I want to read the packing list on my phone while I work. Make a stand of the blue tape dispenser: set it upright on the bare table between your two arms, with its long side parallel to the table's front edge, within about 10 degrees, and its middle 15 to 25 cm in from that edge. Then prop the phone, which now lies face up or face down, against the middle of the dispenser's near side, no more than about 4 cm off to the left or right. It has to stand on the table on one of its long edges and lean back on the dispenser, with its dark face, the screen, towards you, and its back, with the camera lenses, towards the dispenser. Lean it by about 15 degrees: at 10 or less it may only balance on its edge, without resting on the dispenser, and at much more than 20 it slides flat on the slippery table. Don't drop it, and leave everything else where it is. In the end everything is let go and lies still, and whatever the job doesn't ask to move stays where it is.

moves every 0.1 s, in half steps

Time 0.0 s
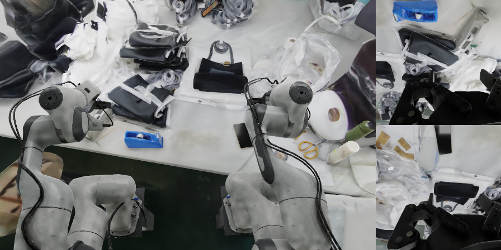C562 R579713384499588547400500498087e566668234 L400711379498588548400497500087e416670229

L512522501496484496500
L522542501492468492500
L540576502487444485500
L552598505483428481500
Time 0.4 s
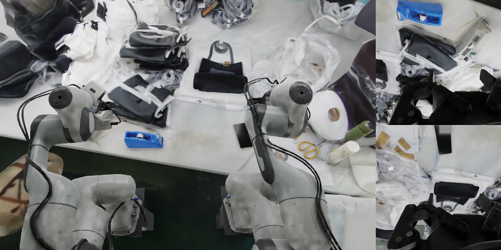C562 R579713384499588547400500498087e566668234 L404718378495590543401502485087e419668231

L556614507483416479500
L557620511481410479500
L557620511481408477500
L559618513481408477500
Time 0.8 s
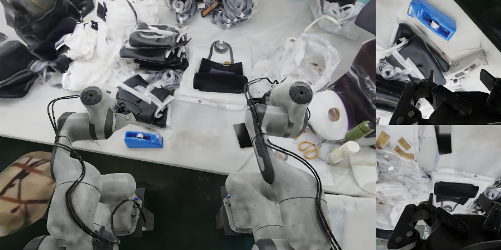C562 R579713384499588547400500498087e566668234 L413736377489595529417507444087e428662239

L561616514481408477500
L563616516481408477500
L565616518481408475500
L567614520481410475500
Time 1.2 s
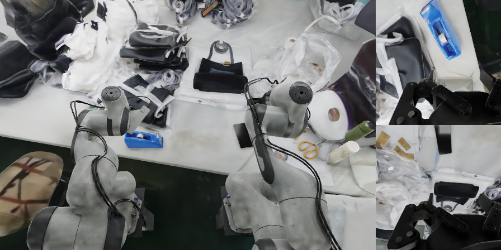C562 R579713384499588547400500498087e566668234 L421754377489598514451507413087e433653254

L569616522481410475500
L572620524481412475500
L560626525485430479500
L547632523489448483500
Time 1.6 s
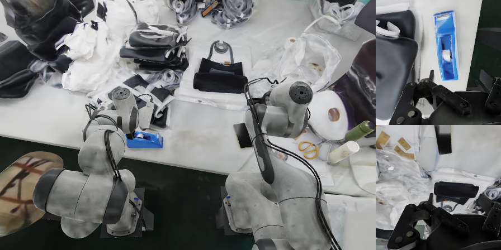C562 R579713384499588547400500498087e566668234 L429772377495600502489502401087e434646273

L531610520493468486500
L523586517495480490500
L515550515500488494500
L511522517502494498500
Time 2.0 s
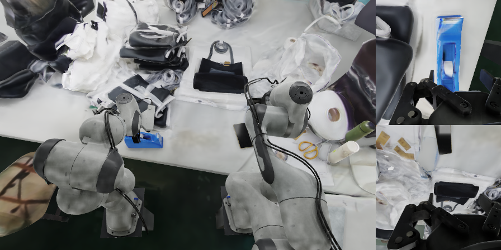C562 R579713384499588547400500498087e566668234 L432785377500600498499498400087e430643290

L507504518
L505494518
L503492516
L501494514
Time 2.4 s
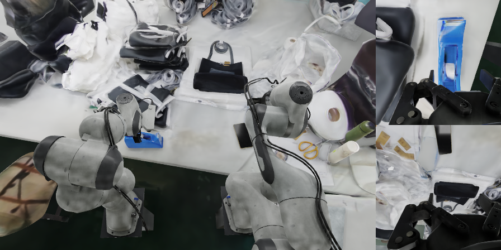C562 R579713384499588547400500498087e566668234 L433785378501600498499498400087e429643291

L499494510
L498496506
L498498502
hold
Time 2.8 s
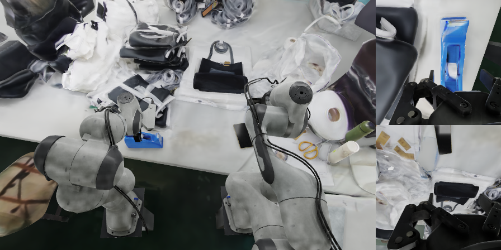C562 R579713384499588547400500498087e566668234 L433785380500600500500500400087e429643292

hold
hold
L498526498
L496552498
L498582496
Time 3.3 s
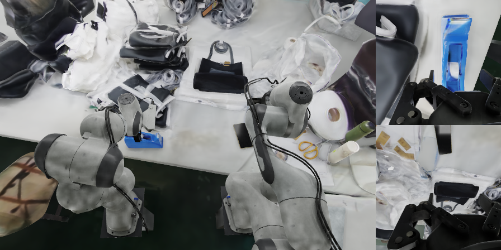C562 R579713384499588547400500498087e566668234 L432787380498600501500501400087e428643295

L502602494
L508584494496500494500
L514570493495500490500
L514556497496500492500
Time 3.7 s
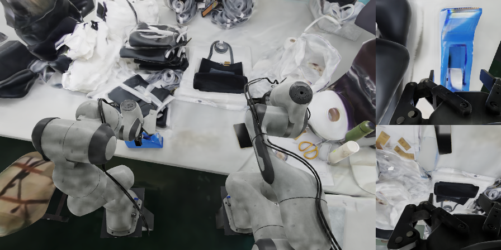C562 R579713384499588547400500498087e566668234 L431798379498600501499501400087e421644308

L512542499498500494500
L510536501
L506524502
L504516502
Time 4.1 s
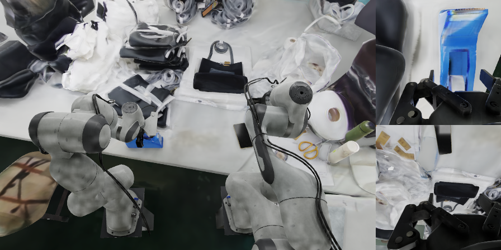C562 R579713384499588547400500498087e566668234 L433802379499600500498500400087e416645315

L502510502498498496460
L500506502498498498460
L498506500500498498460
L498506500498498500460
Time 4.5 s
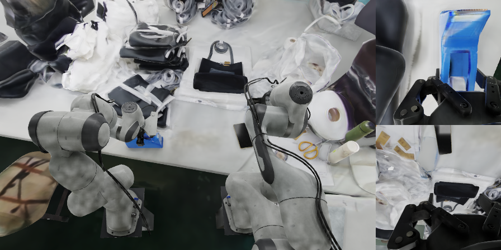C562 R579713384499588547400500498087e566668234 L433803379500600500499500400067e415646316

L498504500500500500460
L498504502500500498460
L498488502500500498460
L498472502500500498460
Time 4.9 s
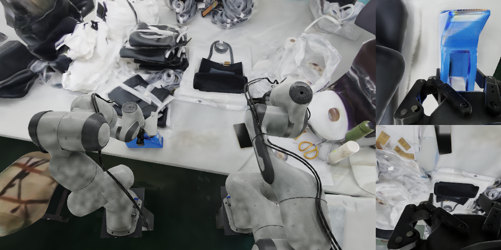C562 R579713384499588547400500498087e566668234 L433803379500600500500500400066e416645315

L498448502
L496426500
L492428502502506508490
L488436505505506510490
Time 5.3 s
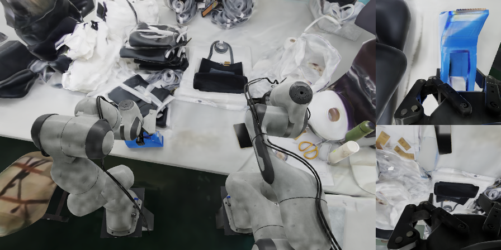C562 R579713384499588547400500498087e566668234 L434799379504600498502498400066e420644311

L490450507505506510490
L492462502504506508490
L494470500502506506490
L494474500502506506490
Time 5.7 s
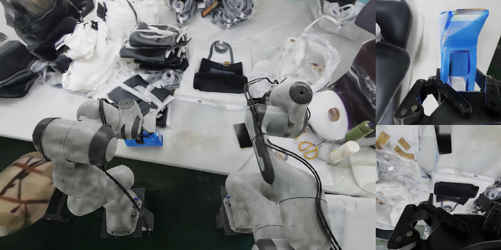C562 R579713384499588547400500498087e566668234 L433797379502600498501498400066e423644306

L494474502502504506490
L492476506504502506490
L492480508504500504490
L492486506
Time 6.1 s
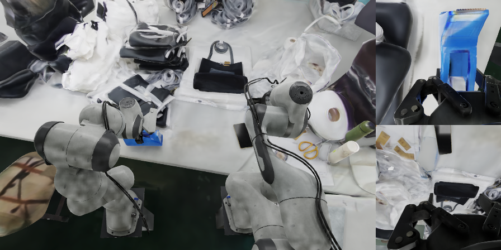C562 R579713384499588547400500498087e566668234 L433794379500600499499499400066e425643303

L494494504
hold
L500504500
L502506500
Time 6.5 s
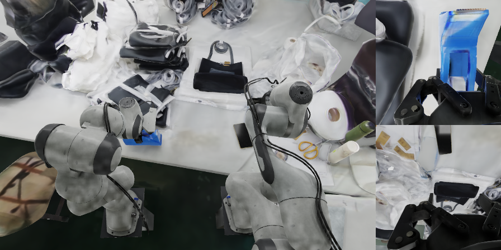C562 R579713384499588547400500498087e566668235 L432793379499600500499500400066e426643301

L502506502
L504504502
L504504504
R502526502494498500500 L516492505
R502552502488496499500 L530480506500502498490
R504592504480494497500 L561464512
R506624506472490498500 L587450517500506500490
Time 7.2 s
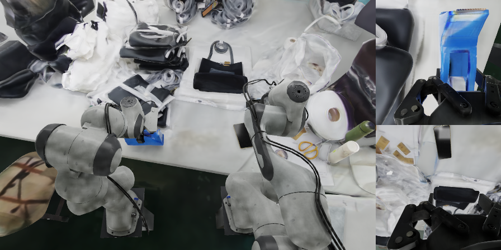C562 R579717384499590543400499498087e566666236 L435792379501600499499499400066e427643301

R509642510470488496500 L614452523502508502490
R513650513468486496500 L632460526502506502490
R513650513468486494500 L642474526502506502490
R511650515468486496500 L646484526500506502490
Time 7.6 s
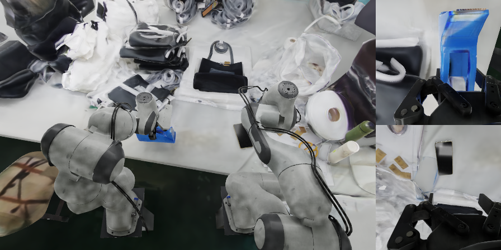C562 R580738384498596528400500494087e567656248 L452787382500600500493500400066e430643298

R509648516468486496500 L648494529500506502490
R509648516468486496500 L652500533498504498490
R509646514470486496500 L658502537496502494490
R511640515472486496500 L663502539496502492490
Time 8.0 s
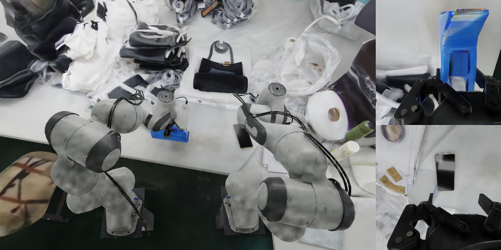C562 R581762384499599511401500488087e569646271 L475786384497600502487502401066e426645309

R511630515476488497500 L660508537494502492490
R511622517482490497500 L656516537496502492490
R511612517488492497500 L632532532496500494490
R509604516492494498500 L610548530496500496490
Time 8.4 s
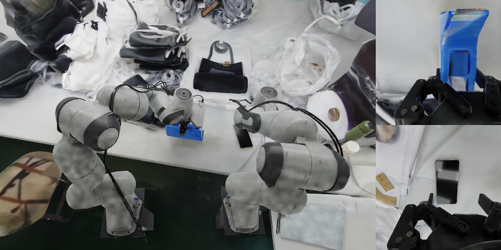C562 R581778385499600502401500485087e570642290 L493786387499600501483501401066e423649324

R507582512494496498500 L580558525
R507560510 L559562523
R505534510 L541554520
R503514510 L531542516
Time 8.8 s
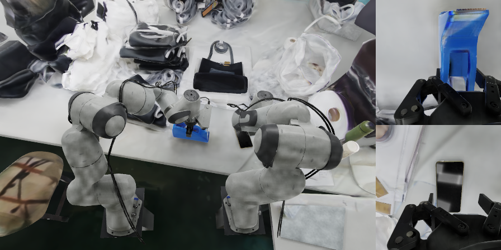C562 R582789385500600499401500484087e571642304 L502795389499600499482499402066e426657337

R503502510 L525524515
R500496508 L521512513
R500496506 L517504511
R500496502 L513502509
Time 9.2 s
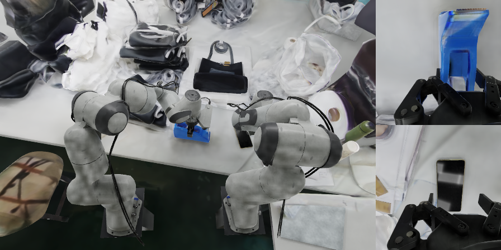C562 R582789386500600499401500484087e571642305 L503797390500600498483498402066e426659340

L510502505
L510502505
L510502503
L508502502
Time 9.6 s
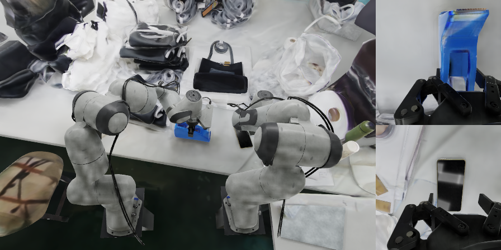C562 R582789387500600499401500483087e571642305 L504797390500600499484499401066e427659340

L504504502
hold
hold
hold
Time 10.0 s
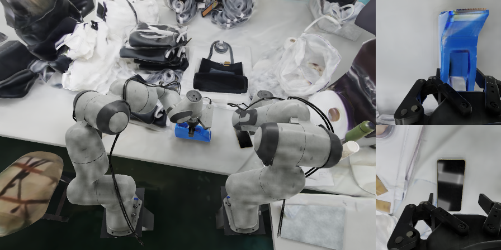C562 R582789387500600499401500483087e571642305 L505797390500600500484500401066e427660340

hold
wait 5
L500504498
L500510498
L500510498
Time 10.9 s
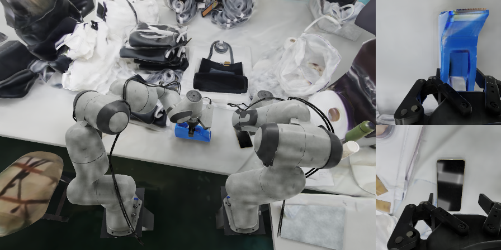C562 R582789386500600500401500483087e571642304 L505797391499600500484500401066e427660341

L500516498
L500520498
L502520500
L504522500
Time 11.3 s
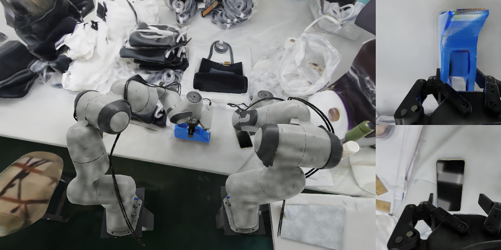C562 R582789386500600500401500483087e571642304 L504799390498600499483499401066e428660341

L506522502e516508505
L508520502e516506503
L510520501
L510520499
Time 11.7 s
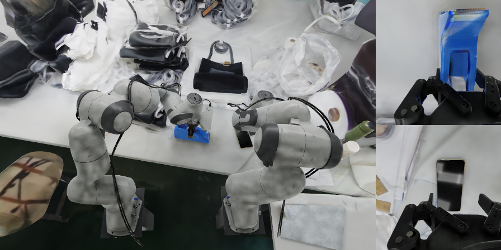C562 R582789386500600500401500483087e571642304 L503802390497600500483499401066e429661342

L510518499
L510520499500498494490
L510526499500498494490
L510524497500500494490
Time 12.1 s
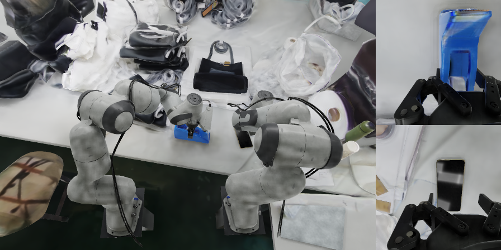C562 R582789386500600500401500483087e571642304 L503803391497600500483500401066e430661342

L500500500500500500490
L500500500
hold
hold
R500522502 L500502500500500500522
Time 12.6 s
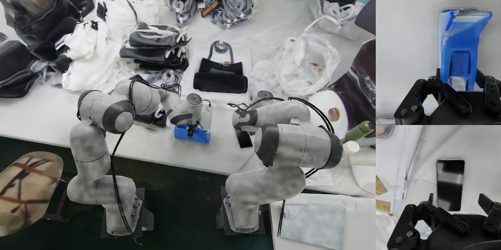C562 R582789386500600500401500483087e571642305 L503803391497600500483500401066e430661342

R500542504 L500504500500500500522
R502570506 L500504500500500500522
R503594510 L496508494498500500516
R503600510 L487492483496500502507
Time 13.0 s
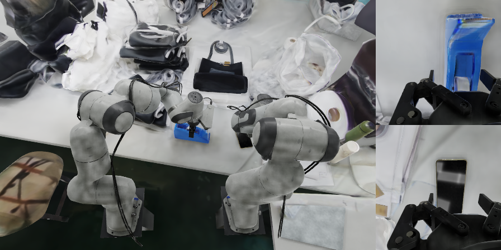C562 R582795386499600501401499484087e571643311 L505800394499600502483502401088e430661341

R503598510 L483472479
R501580510 L483432477494500500500e491456440
R499560514 L483400479494500498500e485440417
R497540518 L477378481
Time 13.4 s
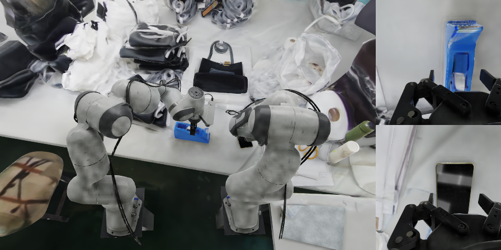C562 R583805385500600500401500484087e571647322 L507790394500600501485501401088e430657336

R497524518 L471372480
R497516516 L467398478
R497512514 L467426476496504500500
R497512514 L469468478494504500500
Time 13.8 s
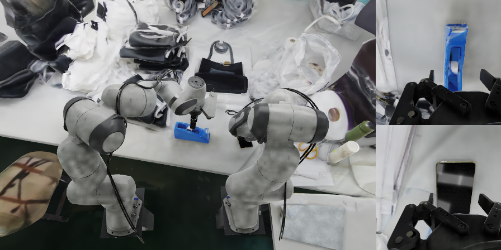C562 R582806386500600500401500484087e571647324 L507772393500600503485503401088e428649323

R497512512 L469498480492502500500
R499512510 L471516482492502500500
R500510506 L477522483492502500500
R500506504 L479522483492502498500
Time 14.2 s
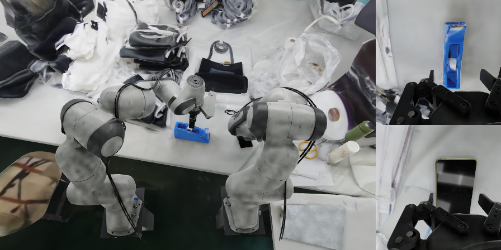C562 R582808387500600500401500483087e570648326 L505770393500600503484503401088e428648320

L481520485492502498500
L485518489494502498500
L492510494
L500504498
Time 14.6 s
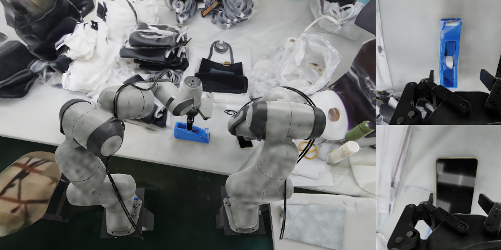C562 R582808388500600499401500483087e570649327 L503773391500600499484499401088e427648320

L506500500
L506500502
L504500502
L504500504
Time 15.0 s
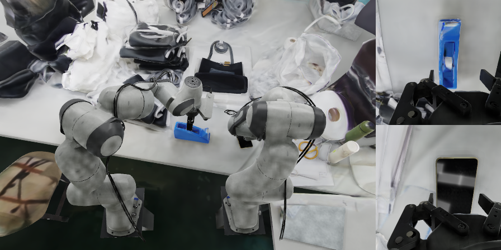C562 R582808388500600499401500483087e570649327 L503773390500600499483499401088e427648320

L502500504
hold
hold
hold
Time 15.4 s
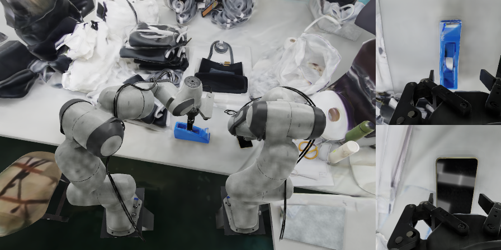C562 R582808388500600500401500483087e570649327 L503773391500600500483500401088e427648320

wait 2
R500498496
R500500496
R500500494
R500500496
hold
